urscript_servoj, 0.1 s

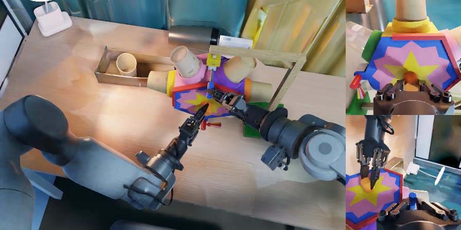R joints 23 23 -74 113 -30 7 -8, 528 -33 336, 52 74 -41, -3 50 86, 15. L joints -12 -72 111 -90 146 -36 74, 552 -29 193, 91 -42 1, -1 1 100, 30. Camera 120 -13 1089, 40 7 -91, 18 -98 0
servoj([0.4062, 0.4074, -1.2877, 1.9782, -0.5154, 0.1245, -0.1383]) # right
rq_move(211) # right
servoj([-0.2101, -1.2484, 1.9313, -1.5637, 2.5466, -0.6341, 1.2849]) # left
rq_move(171) # left

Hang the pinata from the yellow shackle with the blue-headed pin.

rq_move(255) # right
servoj([-0.2269, -1.2402, 1.9292, -1.5842, 2.5446, -0.6405, 1.2799]) # left
rq_move(255) # left
